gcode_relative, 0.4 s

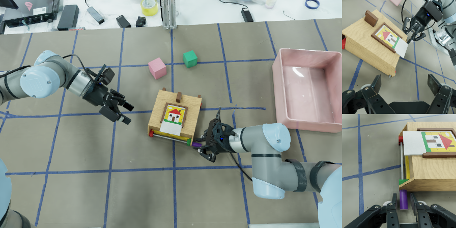R 399 -95 21, 18 63 -76, 96 -27 0, 31. L 481 140 125, -35 -74 -57, -81 -6 58, 88. Camera 177 -20 801, 41 3 -91, -2 -100 -4

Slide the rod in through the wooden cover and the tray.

T1 G91 G1 X-8.2 Y-30.1 Z55.0 A0.0 B0.0 C0.0 S71.0
T2 G91 G1 X0.0 Y0.0 Z0.0 A0.0 B0.0 C0.0 S87.4
